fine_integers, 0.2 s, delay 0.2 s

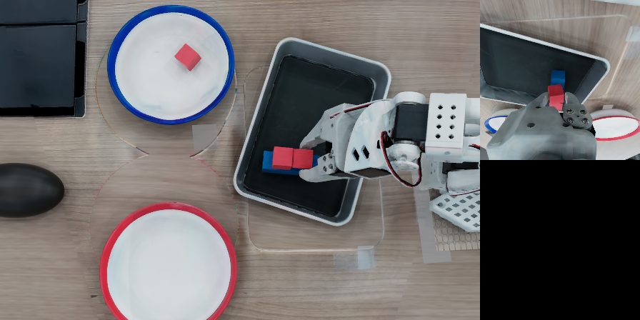R 164 -11 46, 44 -3 -90, 2 100 -3, 20. Camera 234 124 666, 0 -21 -98, -100 -2 0
16430,-1087,4605,137,26895,-454,2034

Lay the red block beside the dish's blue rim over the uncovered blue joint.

16433,-1046,4603,103,26894,-447,3342
